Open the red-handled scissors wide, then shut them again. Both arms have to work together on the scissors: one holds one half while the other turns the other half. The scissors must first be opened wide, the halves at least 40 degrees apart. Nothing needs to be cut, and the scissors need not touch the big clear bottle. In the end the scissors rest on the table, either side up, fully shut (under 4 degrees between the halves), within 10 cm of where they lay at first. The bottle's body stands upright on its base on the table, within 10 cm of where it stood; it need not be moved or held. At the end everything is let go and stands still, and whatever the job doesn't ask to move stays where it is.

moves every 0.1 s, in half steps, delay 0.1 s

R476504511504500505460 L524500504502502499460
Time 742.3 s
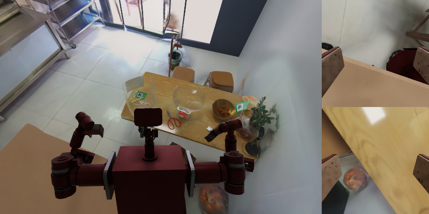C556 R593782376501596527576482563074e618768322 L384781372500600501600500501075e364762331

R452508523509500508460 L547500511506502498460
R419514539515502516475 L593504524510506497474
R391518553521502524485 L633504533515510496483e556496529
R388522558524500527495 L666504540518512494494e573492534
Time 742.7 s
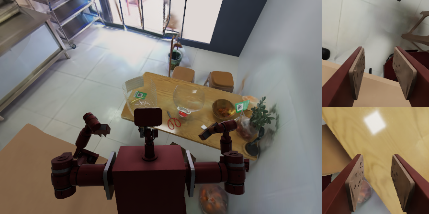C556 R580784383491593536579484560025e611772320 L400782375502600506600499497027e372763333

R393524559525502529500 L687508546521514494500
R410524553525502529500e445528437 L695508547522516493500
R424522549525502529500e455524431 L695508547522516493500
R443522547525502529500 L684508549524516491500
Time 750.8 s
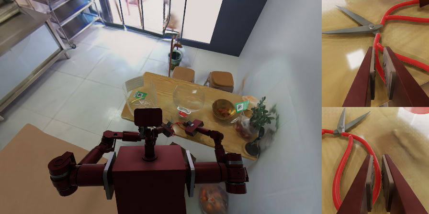C556 R550806412441555559571501570007e608778300 L522806405546572552574501433007e418740353

R492500468500524500500
R487502474500522500500 L498500507500498500500
R482502484502520499500 L496500514500496500500
R476502499502518499500 L493500523500492500500
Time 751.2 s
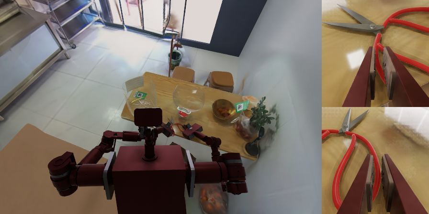C556 R549806407452555568582501557007e602779289 L521806406546572552574501433007e419740353

R473502508500516500500 L492500532500490500500
R471500515500514500500 L492500535500490500500
R469500519500514500500 L490498536500490500500
R472498519500510500500 L490498533500492500500
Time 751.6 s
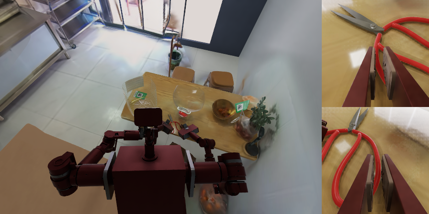C556 R543806409461555574589500546006e590781287 L519806412542572555579501439007e421739353

R474498518500506500500 L492500532502492499500
R480500513 L495500522502494499500
R481502505500498500500 L497502512500496500500e507486505
R487500500 L499502506e505486506
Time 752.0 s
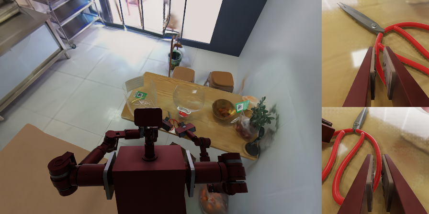C556 R539806412465555576591501541007e582781289 L517806418539572558582501443007e423738353

R493500498 L501500502
R496502498
hold
hold
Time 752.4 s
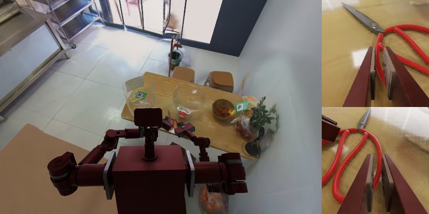C556 R538806412465555576591501542007e581781289 L517807419538572558583501444007e423737354

hold
R499500498500500500514 L500500500499500498514
R499498498500500500513 L500498500500500500514
R502484499 L498484501
R503470498 L497470500
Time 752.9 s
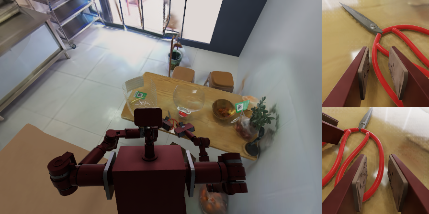C556 R537805412464555575590501543020e581781289 L518806419539572558583501444019e423736354

R510452490 L489452493
R514438482 L481438489
R523438471 L471436482
R533442461 L463440476
